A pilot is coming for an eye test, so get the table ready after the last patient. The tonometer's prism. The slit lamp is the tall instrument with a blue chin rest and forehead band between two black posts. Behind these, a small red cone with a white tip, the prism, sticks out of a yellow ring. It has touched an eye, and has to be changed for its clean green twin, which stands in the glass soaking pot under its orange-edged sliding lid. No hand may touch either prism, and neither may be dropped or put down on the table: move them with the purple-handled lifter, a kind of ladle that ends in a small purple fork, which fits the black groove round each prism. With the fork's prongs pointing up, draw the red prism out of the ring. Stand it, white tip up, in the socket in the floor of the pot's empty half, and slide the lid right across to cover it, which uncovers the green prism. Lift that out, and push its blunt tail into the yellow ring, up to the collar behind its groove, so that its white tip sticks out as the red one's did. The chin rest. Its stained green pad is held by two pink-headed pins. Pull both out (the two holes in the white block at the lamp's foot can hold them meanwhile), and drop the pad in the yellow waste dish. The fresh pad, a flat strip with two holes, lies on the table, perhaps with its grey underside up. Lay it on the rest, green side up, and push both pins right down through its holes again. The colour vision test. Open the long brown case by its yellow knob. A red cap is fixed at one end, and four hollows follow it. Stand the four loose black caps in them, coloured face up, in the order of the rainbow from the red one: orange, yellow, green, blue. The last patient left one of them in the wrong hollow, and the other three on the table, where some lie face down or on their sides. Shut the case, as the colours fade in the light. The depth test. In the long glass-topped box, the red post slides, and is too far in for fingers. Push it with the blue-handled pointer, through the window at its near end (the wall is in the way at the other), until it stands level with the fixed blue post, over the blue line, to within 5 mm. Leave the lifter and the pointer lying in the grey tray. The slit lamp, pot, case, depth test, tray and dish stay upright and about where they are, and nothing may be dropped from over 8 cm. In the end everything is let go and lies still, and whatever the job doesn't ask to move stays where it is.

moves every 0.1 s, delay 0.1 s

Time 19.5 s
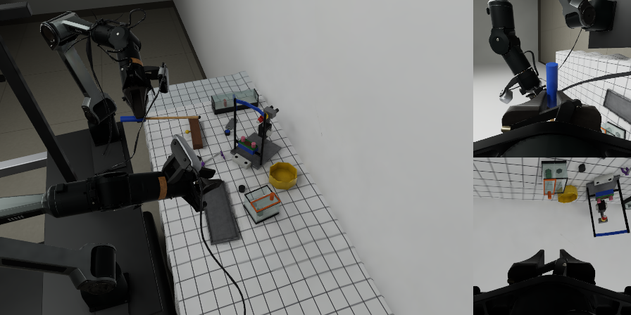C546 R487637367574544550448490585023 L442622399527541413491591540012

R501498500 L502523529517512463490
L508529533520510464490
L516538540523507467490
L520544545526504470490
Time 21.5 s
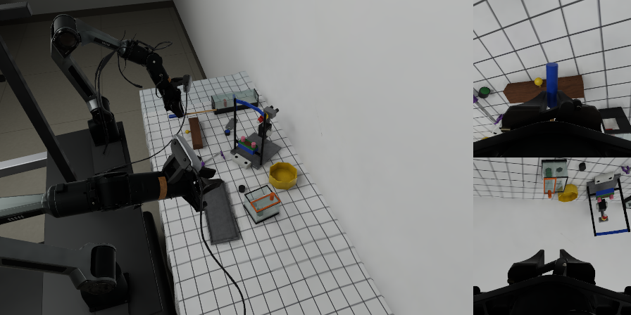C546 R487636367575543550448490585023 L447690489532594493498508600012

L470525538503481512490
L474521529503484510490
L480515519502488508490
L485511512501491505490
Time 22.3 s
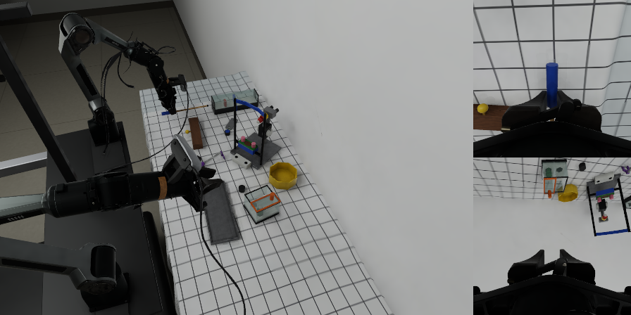C546 R487636367575543550448490585023 L437698504518598504474501597012

L495504500
L495504500
L496504499
L497503500
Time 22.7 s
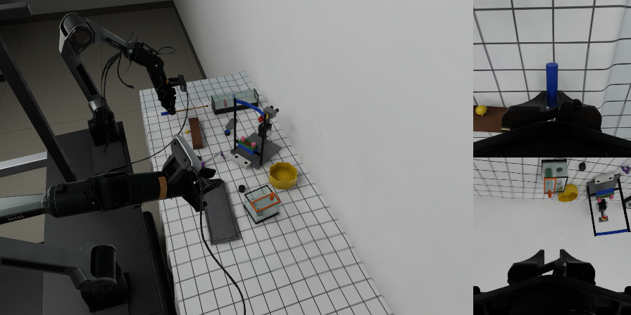C546 R487636367575543550448490585023 L436698504517598504473501596012

hold
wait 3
L502499500
L503499500
L507498501
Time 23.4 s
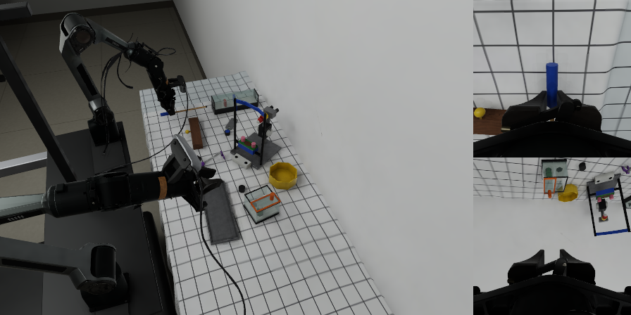C546 R487636367575543550448490585023 L435699504516599504472501596012

L511497503
L516496505
L518495504
L518496504
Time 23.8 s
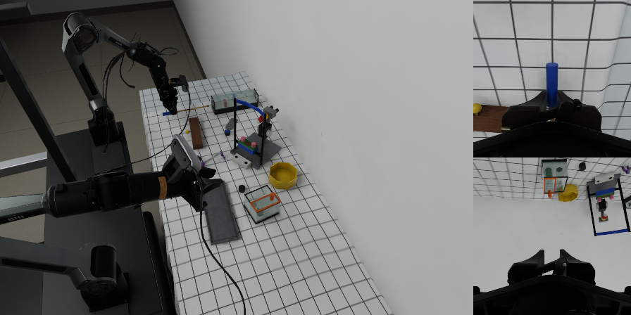C546 R487636367575543550448490585023 L438699505516599504471501596012

L518496503
L519497503
L520497503
L521497504
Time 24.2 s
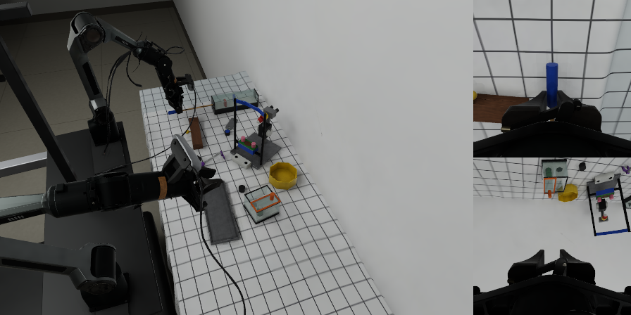C546 R487636367575543550448490585023 L443699507517599505471501596012

L521497504
L519496503
L518496502
L515496501
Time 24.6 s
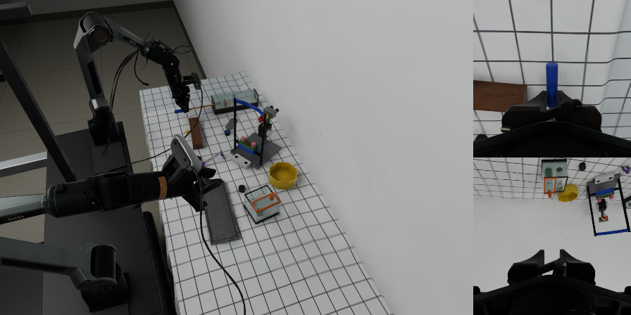C546 R487636367575543550448490585023 L449699509516599504471501596012

L514497501
L513497501
L513497501
L513496501
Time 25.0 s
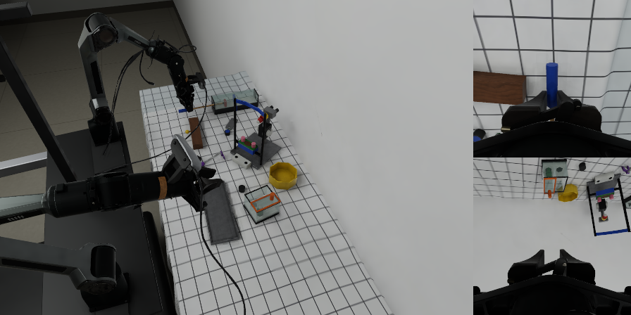C546 R487636367575543550448490585023 L453699510516599504471501596012

L514496501
L514495501
L514495501
L512496501
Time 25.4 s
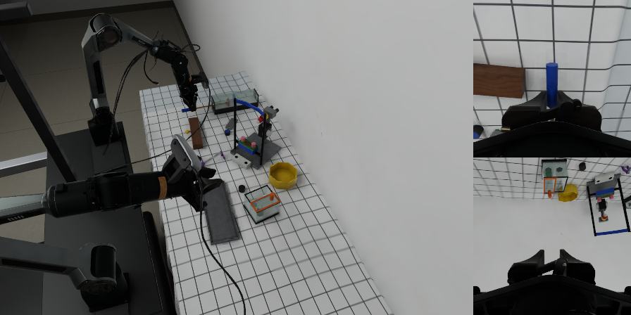C546 R487636367575543550448490585023 L456699511516599504471501596012

L510496500
L507496499
L505496499
L505496498
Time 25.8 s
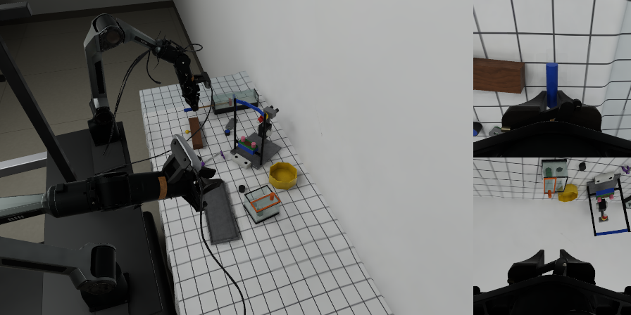C546 R487636367575543550448490585023 L457699511516599504471501596012

L505495498
L505495498
L504496499
L503497500
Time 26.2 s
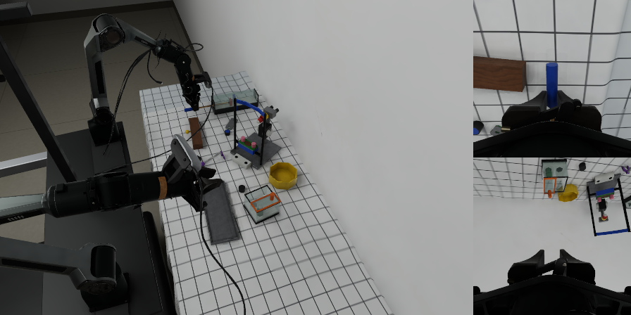C546 R487636367575543550448490585023 L458699511516599504471501596012

L501498500
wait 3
L501500500
L502500500
L503500501
L505500502
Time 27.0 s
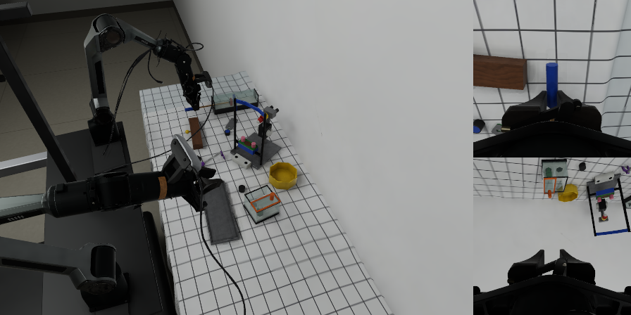C546 R487636367575543550448490585023 L459698511516599504472501596012

L506500502
L506501502
L506501502
L506501502
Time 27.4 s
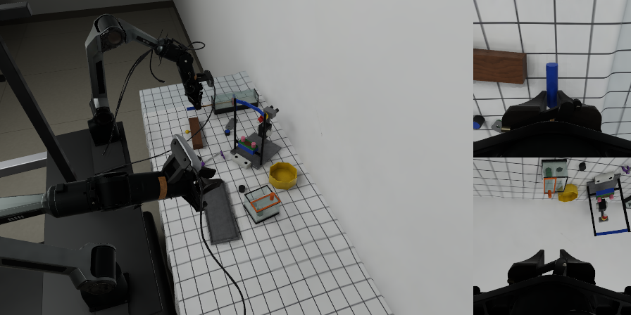C546 R487636367575543550448490585023 L461698511517599504472501596012

L505502502
L505502501
L504502501
L503502501
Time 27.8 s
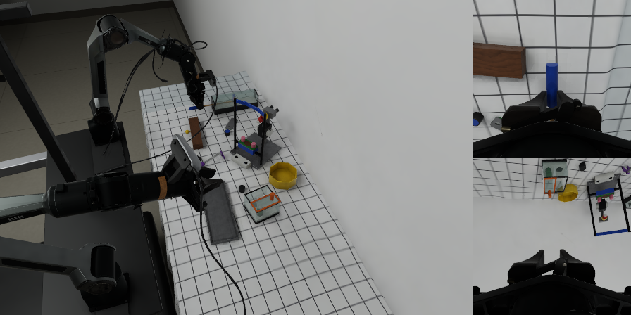C546 R487636367575543550448490585023 L463698512517599504472501596012

hold
hold
L499502500
L499502500
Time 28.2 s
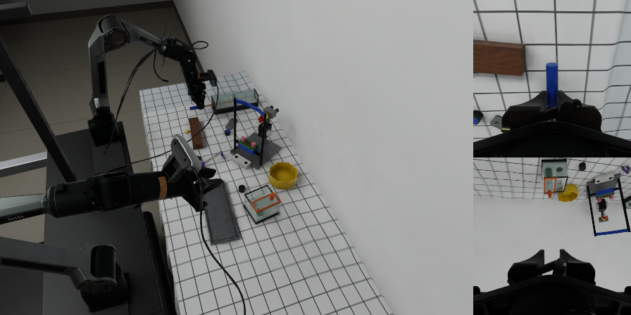C546 R487636367575543550448490585023 L463698512517599504472501596012

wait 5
L497500500
L495500500
L489500498
L483500496
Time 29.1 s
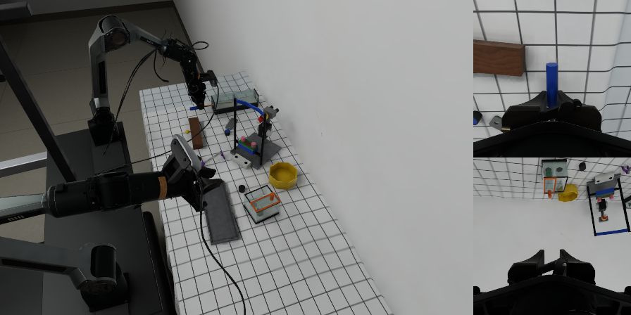C546 R487636367575543550448490585023 L463698512516599504472501596012

L477500494
L474499494
L472499494
L472499494
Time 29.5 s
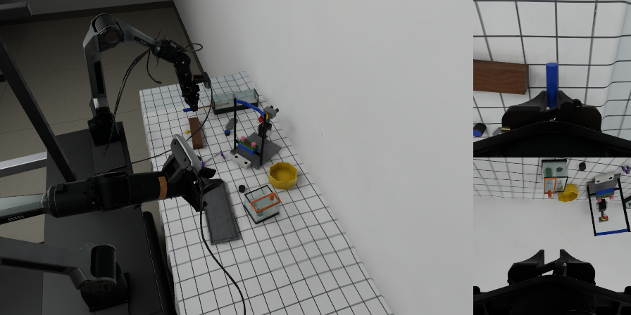C546 R487636367575543550448490585023 L456699510514599504472501596012

L472499494
L472499493
L471500492
L471500492
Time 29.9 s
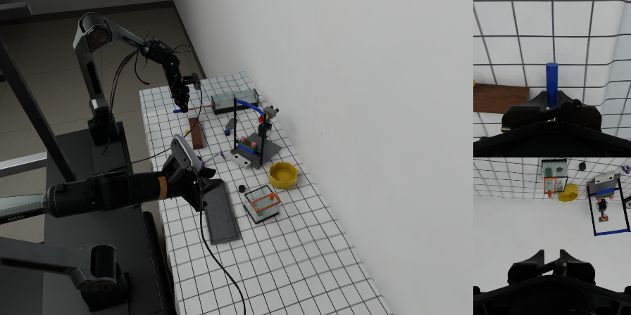C546 R487636367575543550448490585023 L446698507514599504472500596012

L471500492
L472499492
L481496489500503499490
L489493486499507499490
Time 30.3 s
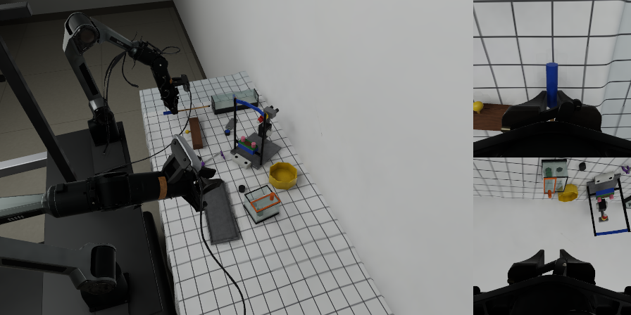C546 R487636367575543550448490585023 L437698504515599504472500596012

L504484478499515499490
L514478469498522501490
L524471457498530502490
L531466451499535501490
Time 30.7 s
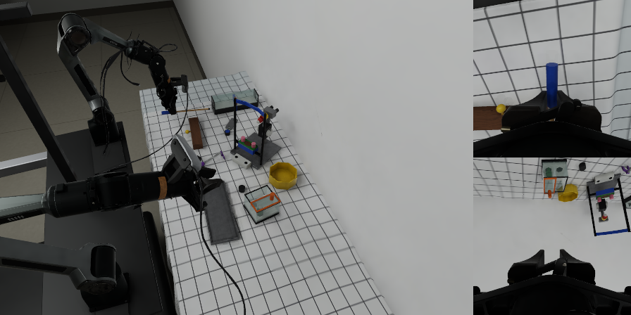C546 R487636367575543550448490585023 L439693498515599501489501599012

L534466443499538501490
L534468438499540502490
L533475435499539502490
L532481433499539503490
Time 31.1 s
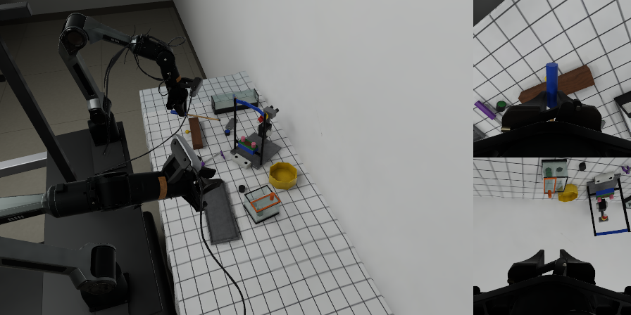C546 R487636367575543550448490585023 L452682479514599493531502595012

L531489432500536502490
L530493430500535502490
L528500428500532501490
L526505428500531500490
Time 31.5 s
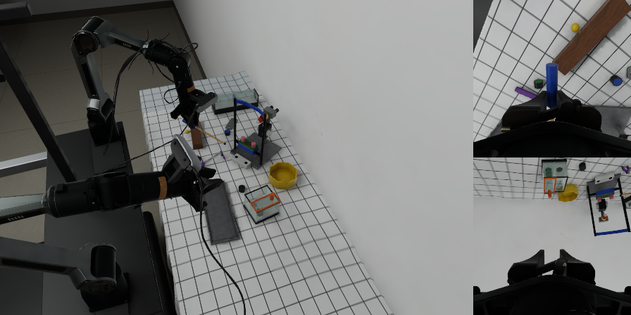C546 R487636367575543550448490585023 L464678456509599488566503575012

L523511428499528500490
L521515428499527499490
L517519428499525499490
L514522428499523498490
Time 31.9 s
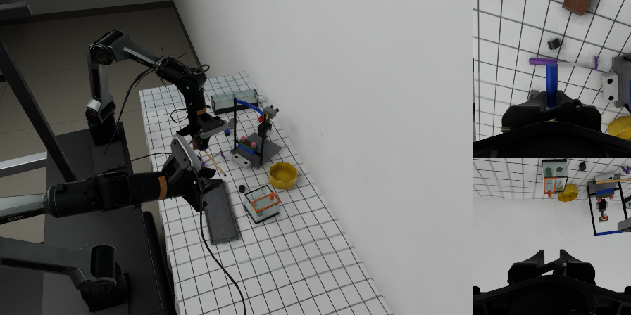C546 R487636367575543550448490585023 L473682432505599486586503551012

L510523433499521498490
L507524438498519498490
L504523452498515498490
L502522462498511499490
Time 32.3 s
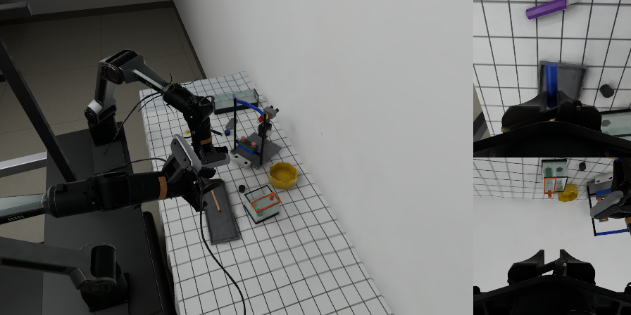C546 R487636367575543550448490585023 L476691410503599485595502530012

L502520476498507499490
L503518484498504498490
L503513491498502498490
L502510494
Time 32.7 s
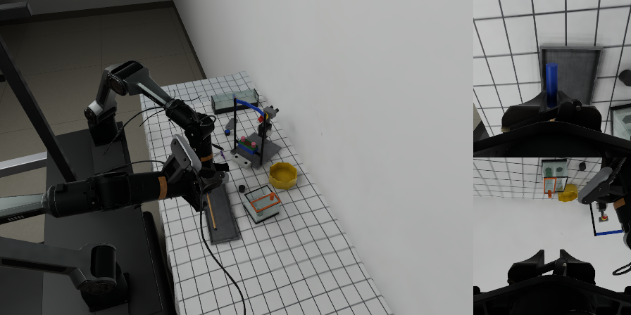C546 R487636367575543550448490585023 L476698403502599485597501523012

L500506497
L499504498
L498503499
L498502499
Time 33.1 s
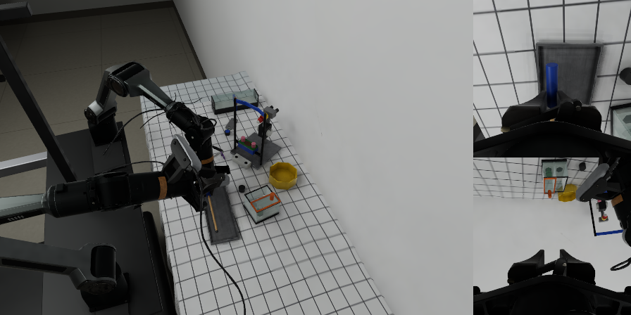C546 R487636367575543550448490585023 L477699403503599484597500523012

L498502499
L498502499
L499501499
hold
hold
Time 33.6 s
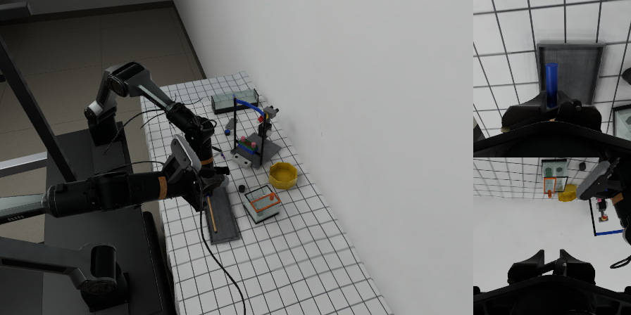C546 R487636367575543550448490585023 L477700402503599484597501522012

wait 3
L500500500
L500502500
L500504500
L501506500
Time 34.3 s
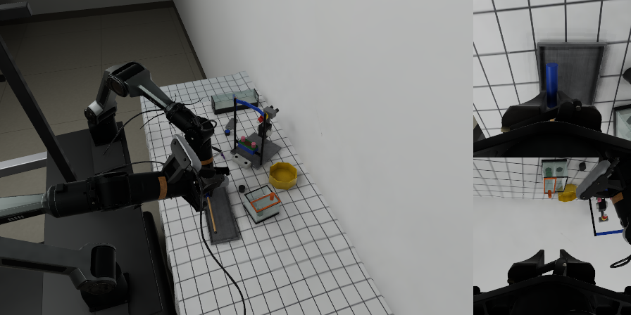C546 R487636367575543550448490585023 L477700402503599483597501522012

L501509500
L501512500
L500513500
L500513500
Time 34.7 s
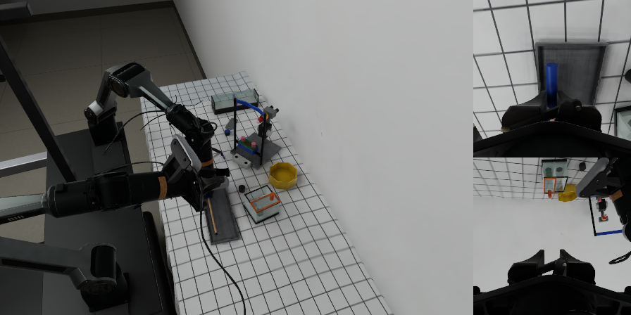C546 R487636367575543550448490585023 L477702402504598483597500522012

L500510500
L500508500
L500505501
L500504501
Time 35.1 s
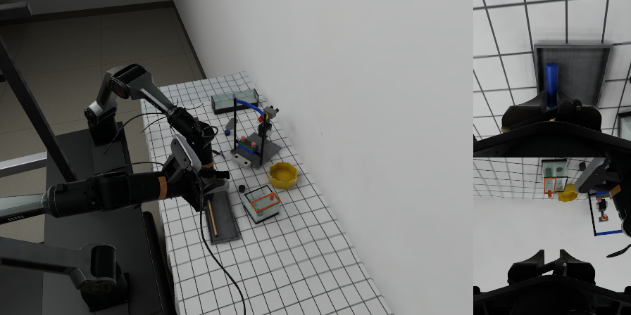C546 R487636367575543550448490585023 L477705402504598483597500522012

L500504501
L500503501
L500503501
L500503501
hold
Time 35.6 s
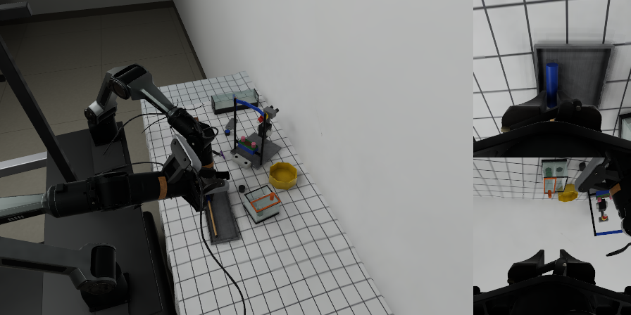C546 R487636367575543550448490585023 L477705402503598483598500522012

hold
hold
hold
L501499500500499500514
L500499500500499500514
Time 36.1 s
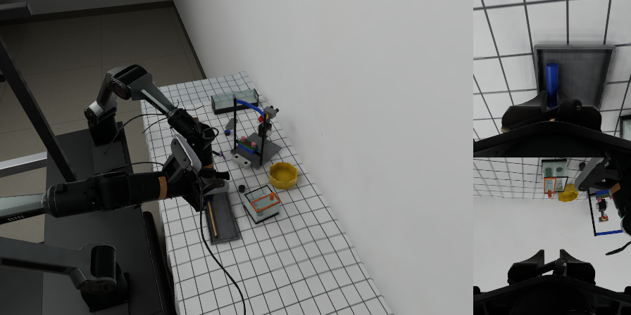C546 R487636367575543550448490585023 L477706402503599483598501522013

L500500500500500501511
hold
hold
hold
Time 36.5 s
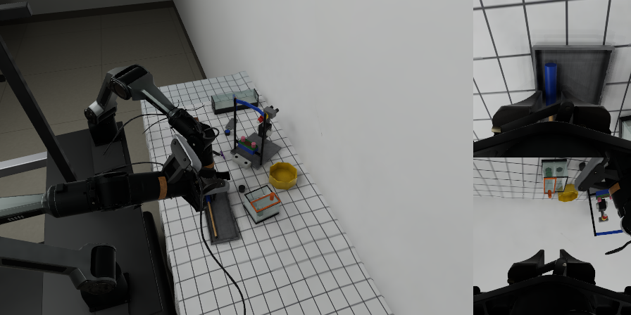C546 R487636367575543550448490585023 L477706402503599483597501523024

hold
hold
hold
hold
